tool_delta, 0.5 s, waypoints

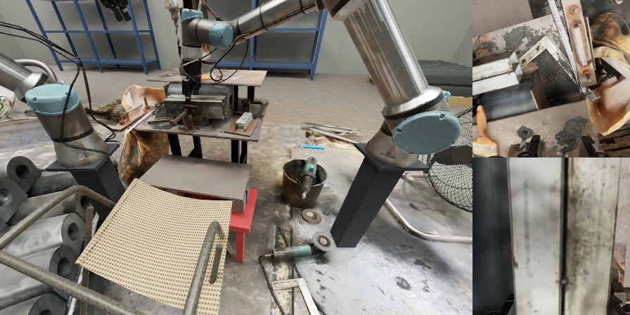R -199 268 839, -15 99 3, -21 0 -98, 80. L -428 -35 887, 17 93 33, -89 0 46, 40. Camera 379, 0 57 82, 100 0 0

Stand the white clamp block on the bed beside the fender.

R502500504500501499507 L500501499500500500499
